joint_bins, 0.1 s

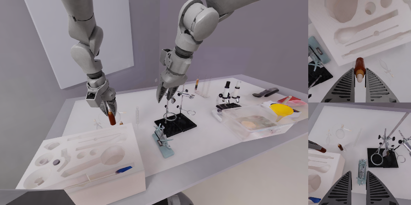R joints 52 -34 -124 -108 162 -40 -42, 279 -21 362, 40 19 -90, 45 -89 1, 44. L joints -58 -18 -163 -96 0 -33 25, 315 256 251, 26 -2 -96, 6 100 0, 31. Base. Camera -236 23 636, 87 0 -50, 0 -100 0

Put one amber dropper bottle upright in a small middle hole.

128 128 128 128 128 128 128 95 123 129 128 119 133 135 131 49 128 128 128
